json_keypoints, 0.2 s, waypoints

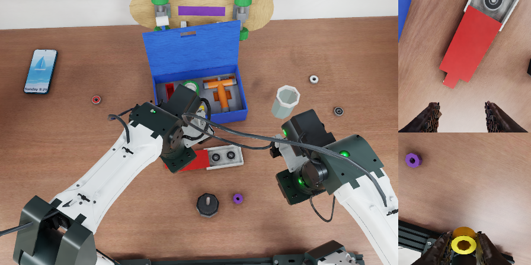R 170 -183 176, 5 2 -100, 35 -94 0, 18. L 271 74 124, 9 -7 -99, -84 -55 -4, 38. Camera 23 20 891, 37 0 -93, -3 -100 -1
{"right": {"points": [164.0, -185.4, 295.5, 163.7, -164.9, 175.7, 177.1, -200.4, 175.6]}, "left": {"points": [259.6, 82.6, 243.4, 246.3, 57.8, 123.2, 295.2, 89.8, 125.4]}}

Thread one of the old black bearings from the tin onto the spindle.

{"right": {"points": [163.4, -187.7, 286.0, 161.6, -177.6, 166.1, 168.5, -196.4, 166.1]}, "left": {"points": [272.9, 50.8, 230.3, 252.7, 33.4, 109.8, 305.1, 57.0, 111.3]}}
